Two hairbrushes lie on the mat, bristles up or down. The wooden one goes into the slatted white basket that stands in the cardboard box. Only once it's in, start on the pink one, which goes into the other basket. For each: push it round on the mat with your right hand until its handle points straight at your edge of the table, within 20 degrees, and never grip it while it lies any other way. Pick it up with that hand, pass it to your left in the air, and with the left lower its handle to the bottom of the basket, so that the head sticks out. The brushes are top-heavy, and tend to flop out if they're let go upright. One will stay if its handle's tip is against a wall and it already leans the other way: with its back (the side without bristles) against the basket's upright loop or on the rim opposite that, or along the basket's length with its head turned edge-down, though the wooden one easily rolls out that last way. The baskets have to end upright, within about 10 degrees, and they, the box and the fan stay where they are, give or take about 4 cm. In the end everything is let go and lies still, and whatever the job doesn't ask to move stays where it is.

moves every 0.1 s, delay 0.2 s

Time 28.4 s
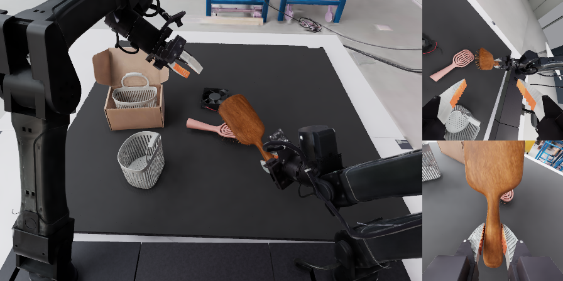C545 R540637372461555574579479558028 L493587392579560491535443426090

R459439523526486505490
R455434522523491505490
R452434519518494505490
R459441516514499504490
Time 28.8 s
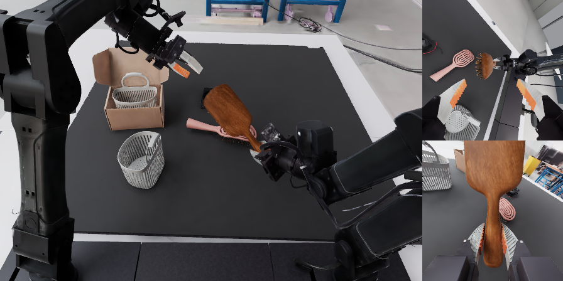C545 R532631377448542574569470565028 L493587392579560491535443426090

R468449514509502503490
R473455513507504503490
R484465511505504504490
R492471509505504504490
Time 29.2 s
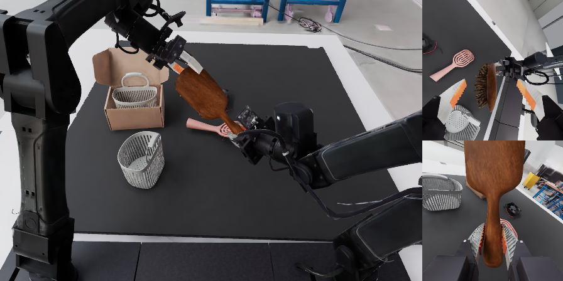C545 R517619380442535574564464568028 L493587392579560491535443426090

R499477508505504505490
R498476507506503505490
R496472507507502506490
R495472507507502506490
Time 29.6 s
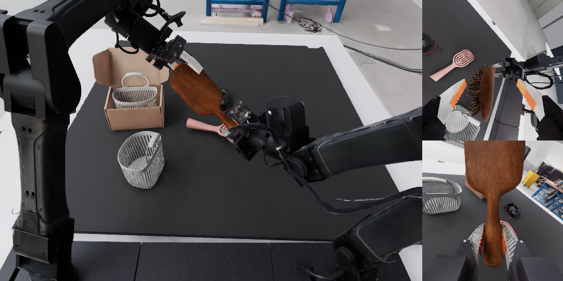C545 R515618381444537574565463567028 L493587392579560491535443426090

R495473506507501506490
R496478505506501505490
R498486503504500504490
R499493502
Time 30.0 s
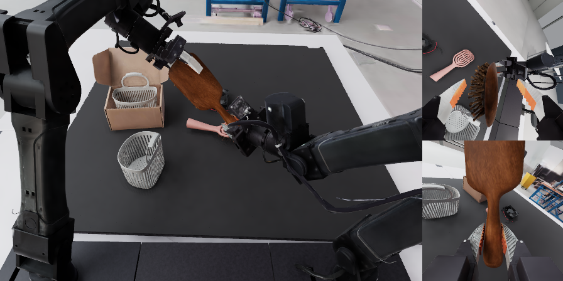C545 R515613382445533576567463564028 L493587392579560491535443426090

R499497501
hold
hold
hold
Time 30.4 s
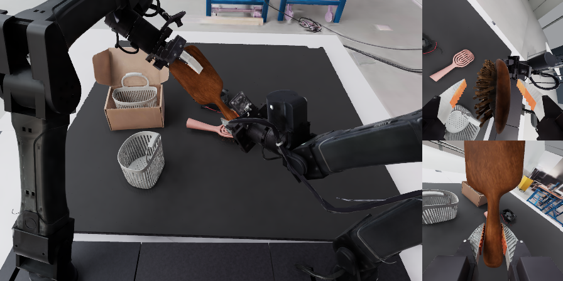C545 R514611383444530578568463563028 L493587392579560491535443426090

hold
hold
L500500499500500500460
L500500499500500500460
L500500499500500500460
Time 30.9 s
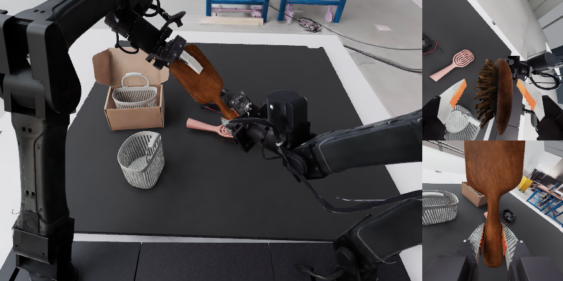C545 R514610383444529578568463563028 L493587392579560491535443426081

L500500499500500500460
L500500499500500500460
L500500499500500500460
L500500499500500500460
